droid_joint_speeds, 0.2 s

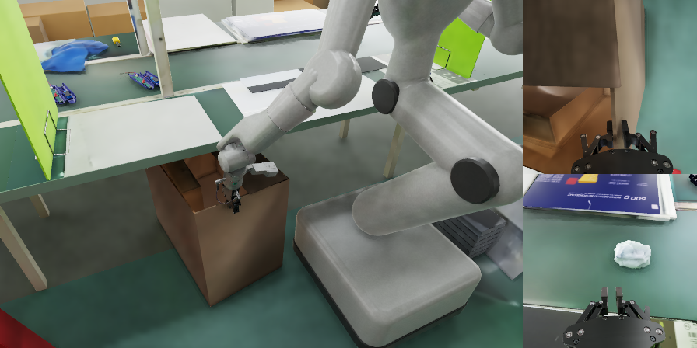R joints -5 30 -5 -122 47 53 -23, 479 -241 173, 81 10 -58, 11 -99 -3, 12. L joints 22 27 -25 -40 83 -37 -7, 96 538 -235, 36 -1 -93, -93 -9 -35, 12. Camera -718 807 553, 71 -33 -62, -42 -91 0

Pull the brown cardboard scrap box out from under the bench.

[0.21, 0.14, -0.07, 0.44, 0.11, -0.05, 0.03, 1.00, 0.28, -0.06, -0.10, -0.28, -0.08, 0.00, -0.29, 1.00]
